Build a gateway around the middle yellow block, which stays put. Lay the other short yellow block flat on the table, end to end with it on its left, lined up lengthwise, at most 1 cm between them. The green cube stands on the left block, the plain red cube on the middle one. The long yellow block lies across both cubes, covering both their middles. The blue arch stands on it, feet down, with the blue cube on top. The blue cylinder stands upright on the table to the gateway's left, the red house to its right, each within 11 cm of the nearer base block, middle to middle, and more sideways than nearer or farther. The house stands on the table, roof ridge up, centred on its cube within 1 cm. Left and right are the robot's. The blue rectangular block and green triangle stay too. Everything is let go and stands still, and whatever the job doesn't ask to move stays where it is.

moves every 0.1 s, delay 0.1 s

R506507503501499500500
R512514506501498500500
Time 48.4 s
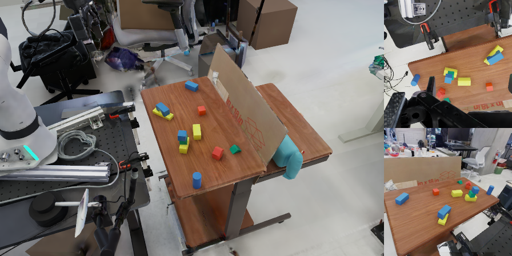C547 R431607432517598489497511599089e309542394

R522524510501491502500
R528531513502485503500
R526528513501485504500
R527530514502482505500
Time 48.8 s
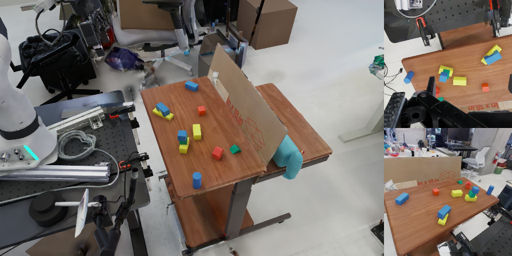C547 R437614435517598492488510599089e316537395

R530531515501480505500
R528528514501481504500
R530530514501480504500
R533530515500478504500
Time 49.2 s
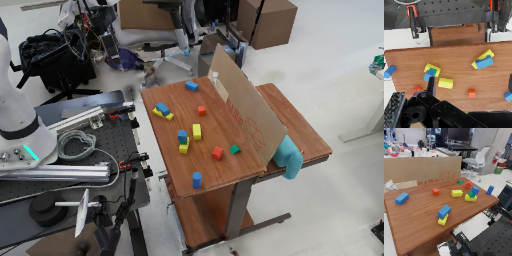C547 R444624438513599496471508595089e328529396

R531525514500480503500
R533527515500479503495
R536528515500478503495
R533525514500480503495
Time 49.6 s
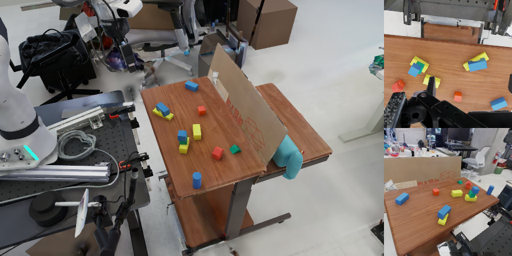C547 R450631441511599499455506589086e340524398

R535528514500480503500
R537530516500479503500
R535527514499480502500
R537529515499479502492
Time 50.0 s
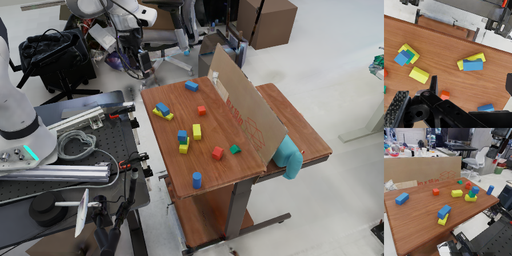C547 R459641445507600501437504577084e357520402

R538530516499478502492
R536527514500480501494
R537529515500480501500
R538531516500478501500
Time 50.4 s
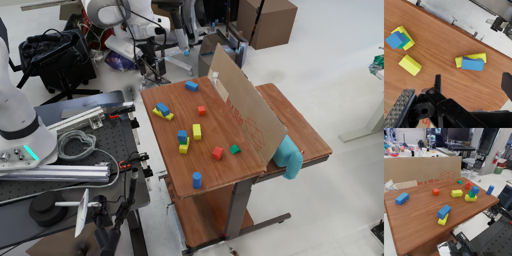C547 R466650448505600502423503563076e372521407

R535528516500480501500
R536530517500480501491
R538531518501479501491
R535528516501481501494
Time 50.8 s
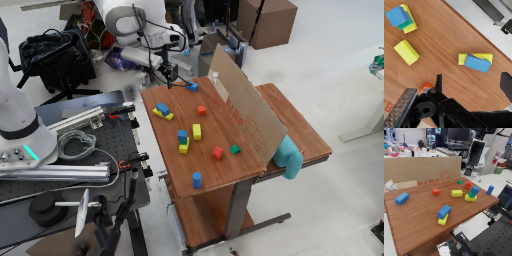C547 R473658451503600501413502549070e384523411

R537530517501481501500
R539532517501480501500
R536528516501481501500
R538530517501480500494
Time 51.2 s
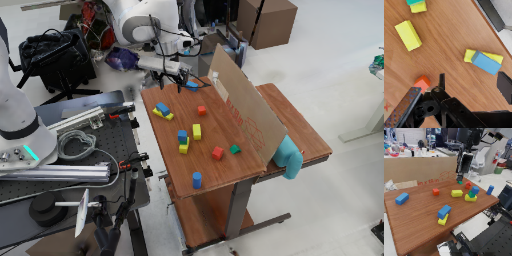C547 R482668455501600501404500528066e398528417

R539532517501479500494
R536529515501481500495
R538531516501481500500
R540532516501479499500
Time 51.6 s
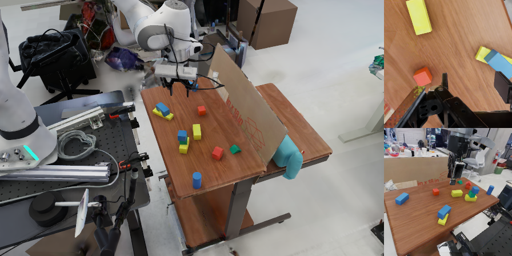C547 R489676458499600501401499512060e407534420

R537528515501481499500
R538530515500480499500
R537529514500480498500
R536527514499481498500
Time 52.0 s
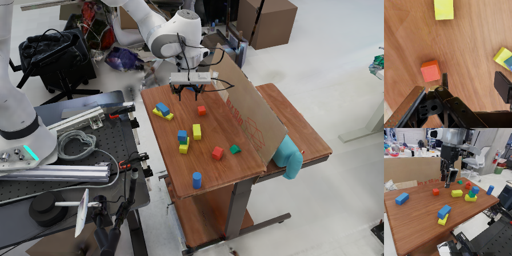C547 R498685462499600501400499491060e417543423

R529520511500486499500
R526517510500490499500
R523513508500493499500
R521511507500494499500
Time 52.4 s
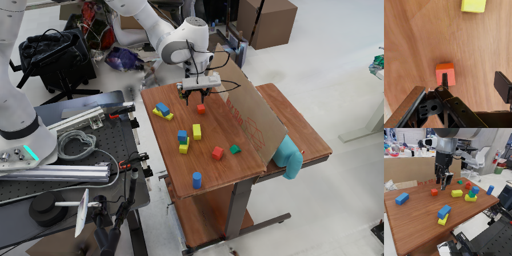C547 R503691464499600500402499481060e423549425

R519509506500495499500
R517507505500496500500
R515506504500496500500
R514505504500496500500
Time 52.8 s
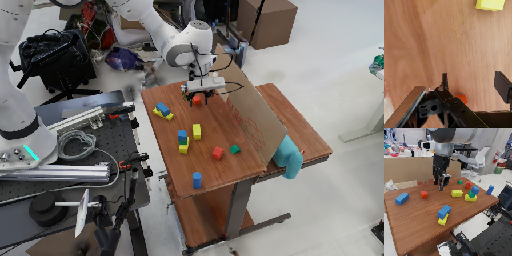C547 R507695466500600500402500479060e426553426

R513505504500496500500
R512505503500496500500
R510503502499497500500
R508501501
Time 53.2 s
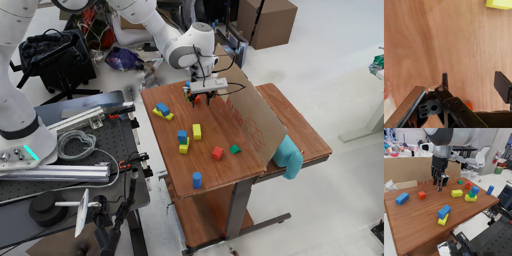C547 R509697466500600500403500477060e428556427

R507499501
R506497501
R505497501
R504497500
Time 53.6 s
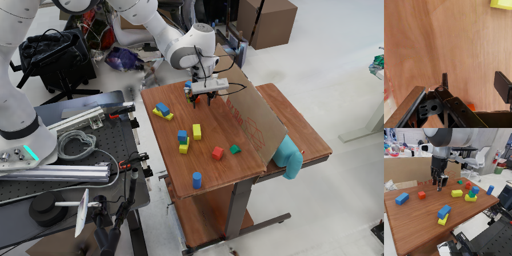C547 R510697467500600500403500476060e428556427

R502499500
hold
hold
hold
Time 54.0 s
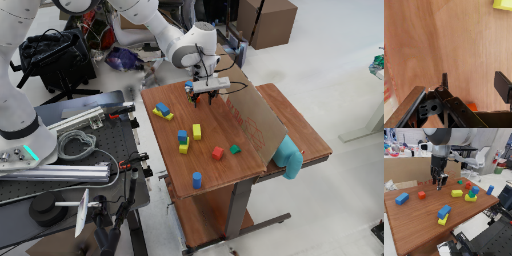C547 R511697467500600499403500475060e428557427

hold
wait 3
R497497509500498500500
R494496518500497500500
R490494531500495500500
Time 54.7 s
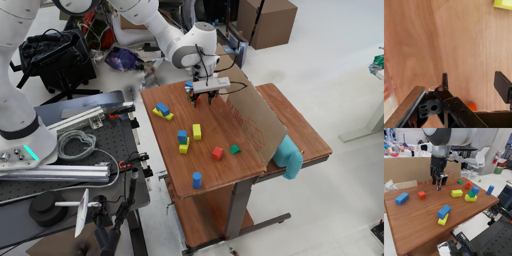C547 R510697468500600500403500474060e428557427

R487493537500493500500
R487494538500493500500
R489495532499495500500
R492501524499496500500
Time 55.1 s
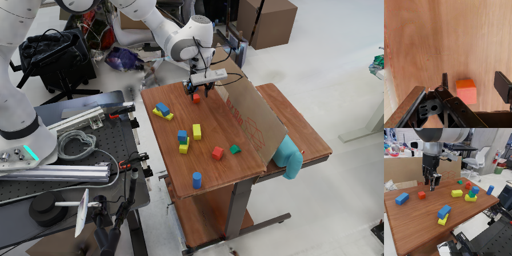C547 R506695480499600501406500466060e427557430

R495506517
R496510513499498500500
R497511511
R498510510
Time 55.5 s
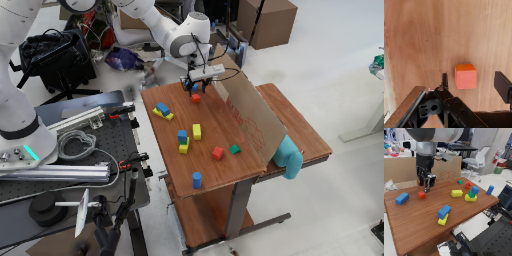C547 R505696484499600501407499463060e427558432

R498508510499499499500
R498507510
R498506510
R499505509
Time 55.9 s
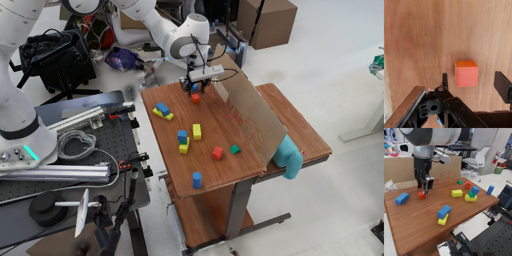C547 R504698486499600500408499461060e428560433

R500504507
R501503505
R501502503
R501502503
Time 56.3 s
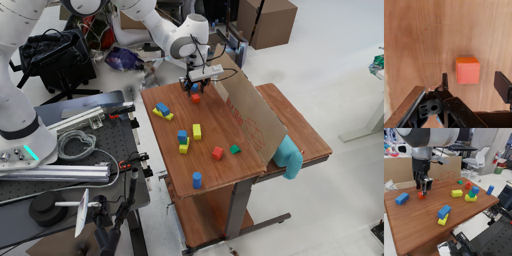C547 R504699487498600500408499461060e428561434

R501501503
R501501503
R501501502
hold
hold
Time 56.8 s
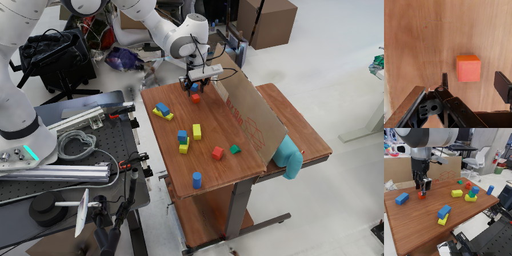C547 R503699488499600500408499462060e428561434

R502501499
hold
hold
hold
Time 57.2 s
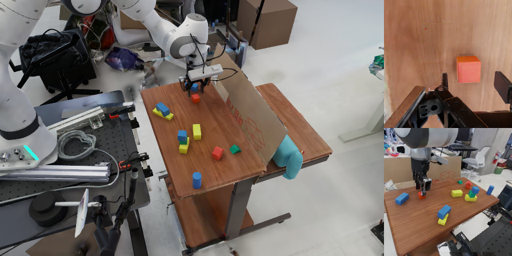C547 R504699488499600499407499462060e428561435

hold
hold
hold
hold
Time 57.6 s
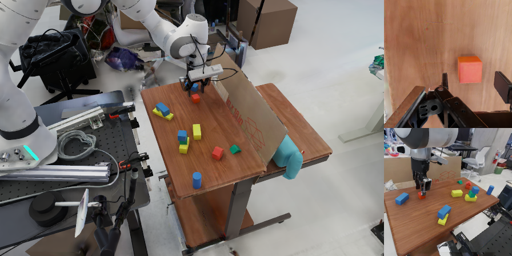C547 R504700488500600500407500462060e428561435

R499507498500499500500
R500515497500498500500
R500521497
R501524499
R502517500
R503510501
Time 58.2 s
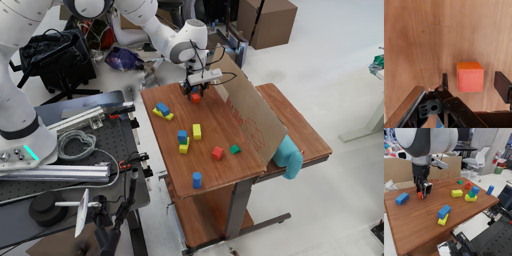C547 R503706487500600499408500462060e429564435

R504503501
R503499501
R502498501501499500460
R501499500501499500460
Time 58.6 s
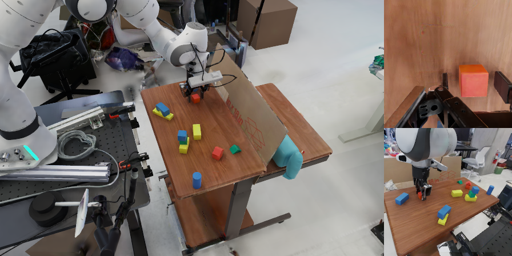C547 R504707488500600500408500462058e430566436

R501499500500499500460
R500499500500499500460
R500499500500499500465
R500500499500499501471
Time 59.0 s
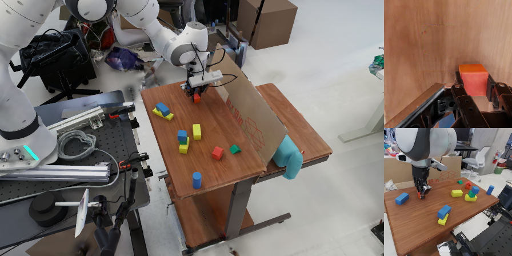C547 R504707488500600500408500462029e430566436

R499500499500499501471
R499500499500499501471
hold
hold
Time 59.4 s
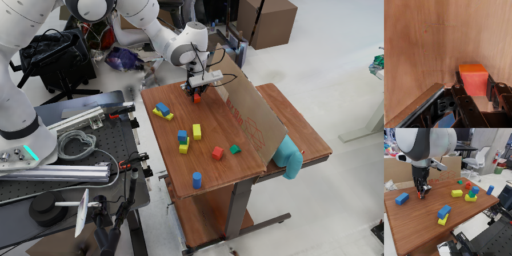C547 R504707488500600500408500460029e430566436

hold
hold
R499492500
R499485500
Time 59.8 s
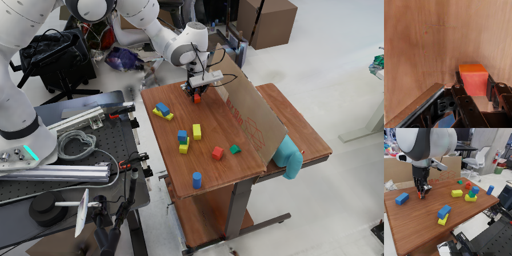C547 R505707487500600500408500460029e430565435

R498479487500503501490
R497474473500505501490
R495475470500506501490
R491477461500508501490
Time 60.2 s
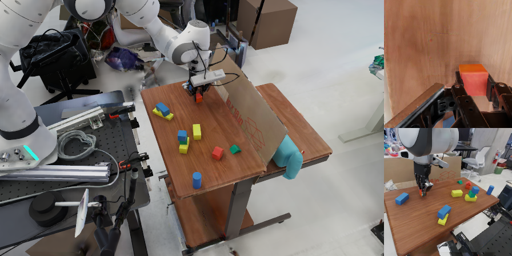C547 R508703483501600500407501463029e430563433

R487480457500509501490
R486481454501510501490
R486484466501509501490
R488485465502509500490
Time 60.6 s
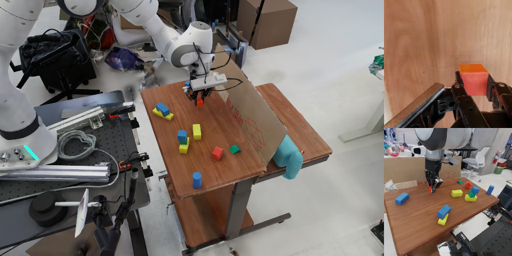C547 R507699472500600499405499468029e429558428

R489485464502510499490
R490485458502511499490
R490487467502509499490
R491487465501509499490
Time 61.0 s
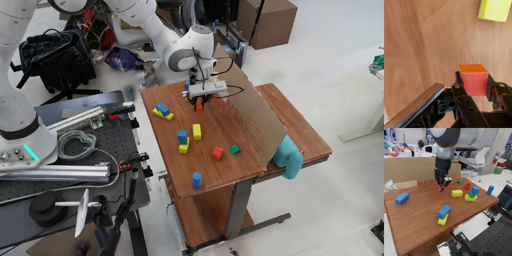C547 R507697459499600499403498477029e428554423

R491487463501510499490
R491487460502511498490
R491488468502509498490
R491490470502508498490
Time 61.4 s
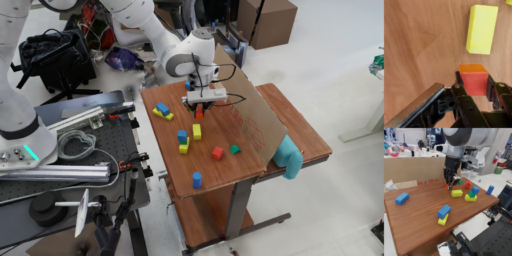C547 R507695448498600499401498485029e426551418

R491492475502506499490
R491494478502506499490
R492495480501505498490
R493495483501504498490
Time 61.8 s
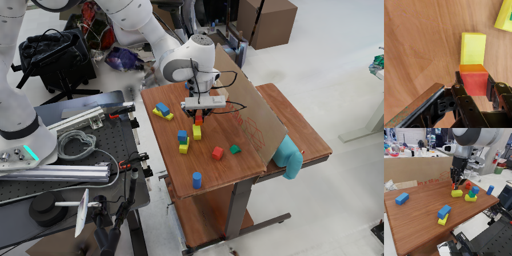C547 R506695441498600499401498490029e426549415

R493494489501503498490
R493497495502502498490
R494499498502502498490
R494502499
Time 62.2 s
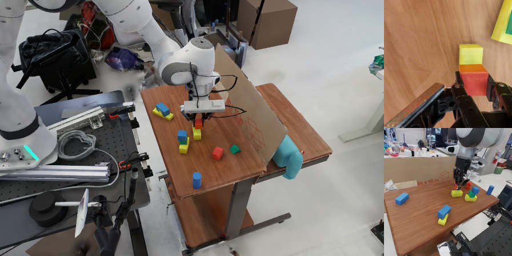C547 R506696438498600499400498492029e426549414

R494504500
R495506500
R496506500
R497504500
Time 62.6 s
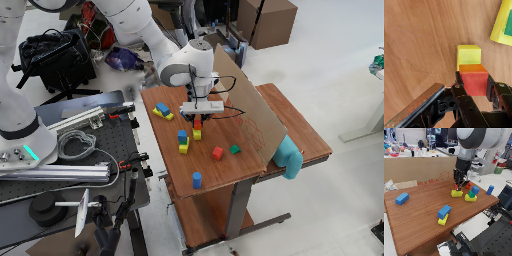C547 R505697437498600499400498492029e426549414

R498502500
hold
hold
hold
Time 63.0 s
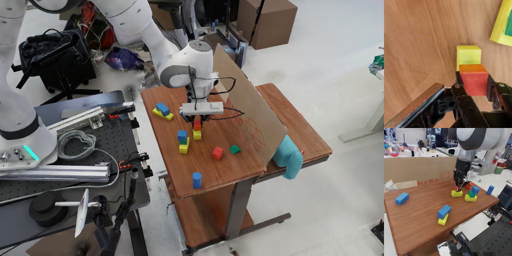C547 R505698437498600499400498492029e426549414

R498500500
R497500500
R498499500
R498498500
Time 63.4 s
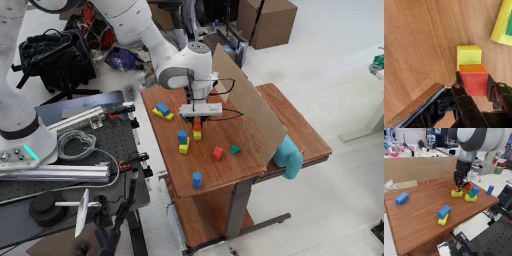C547 R505698437500600500400500493029e426549414

R499497500
R499497500
R499497500
R499497500
R499498500
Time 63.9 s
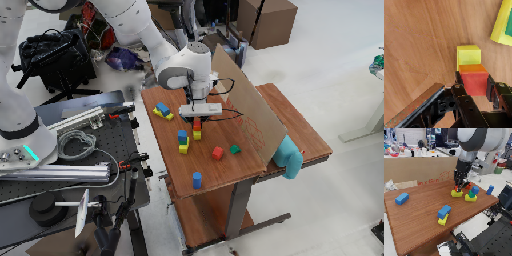C547 R504698437500600501400500493029e426549414

hold
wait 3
R500503500
R500506500
R500506500500500500531
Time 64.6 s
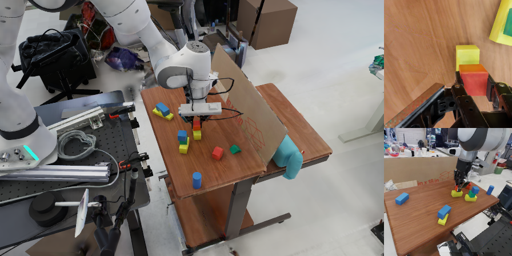C547 R504698437500600500400500493029e426549414

R501505500500500500531
R502505501500500500531
R502505501500500500522
R502505501500500500512
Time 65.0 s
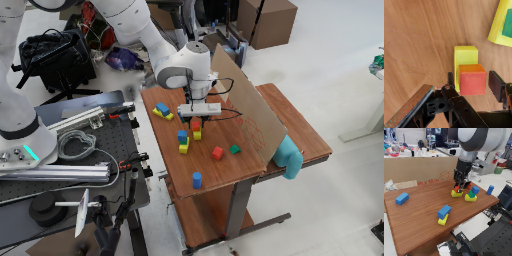C547 R504698437500600500400500493058e426549414

R502505501
R502505501
R503504501
R503503501
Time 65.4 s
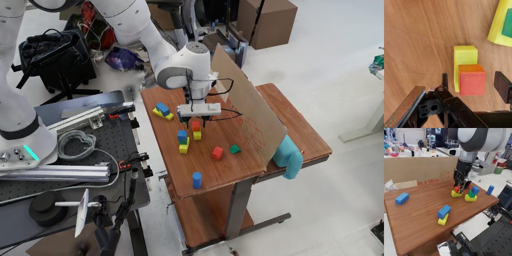C547 R503698437499600500400499493060e426549414

R504502501
R504501501
R504501501
R503500500
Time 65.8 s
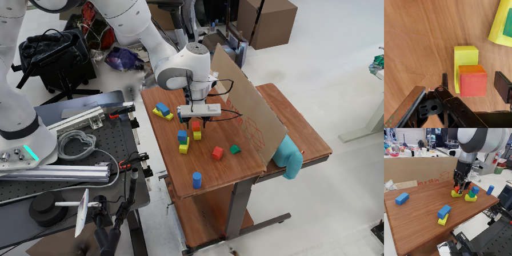C547 R504699437500600500400500493060e426549414

R502489500
R501478500
R499460499
R495444497
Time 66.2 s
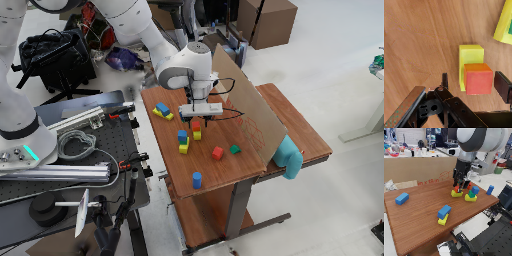C547 R506696438502600501400502493060e425548414

R481440483499505502500
R468442469500509503500
R458460459500512503500
R454475456500512503500
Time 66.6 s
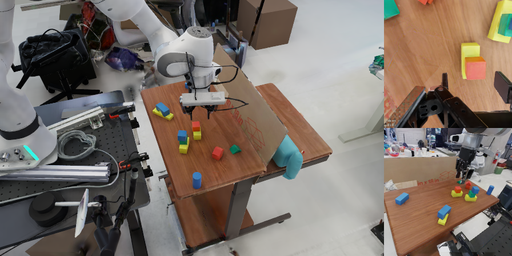C547 R506683434502600501400502497060e419542412

R456487460500511503500
R461492469500510502500
R471494480500508501500
R477498487500506500500
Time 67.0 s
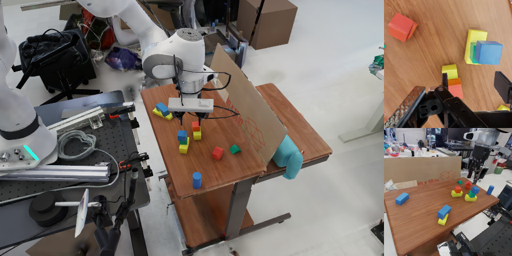C547 R497680422500600500400500506060e412536408

R481501491500505500500
R483503492500504500500
R485504492500504500500
R487504492500504500500
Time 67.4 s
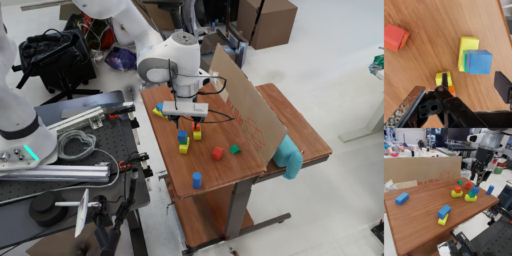C547 R494682421500600500400500508060e411535408

R488505493500504500500
R488505493500504500500
R489506494500504500500
R491504495501503500500
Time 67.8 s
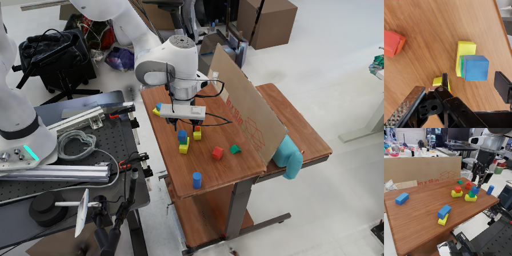C547 R493683419500600500400500510060e412535408

R492502496501503500500
R493501497
R493500499
R492500499
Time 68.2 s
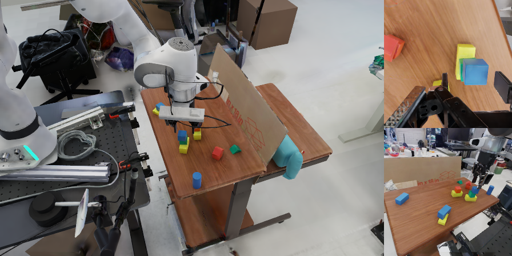C547 R493684418500600500401500511060e412535407

R492500500
R493499500
R495498500
R497497501
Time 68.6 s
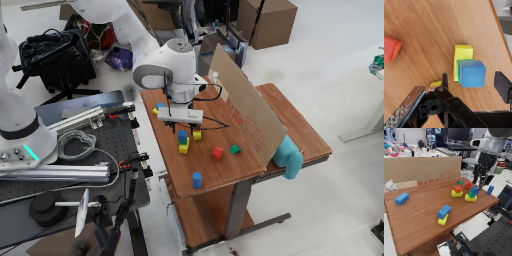C547 R492685418500600500401500511060e412535407

R498496501
R499496500
R499497500
R499498499
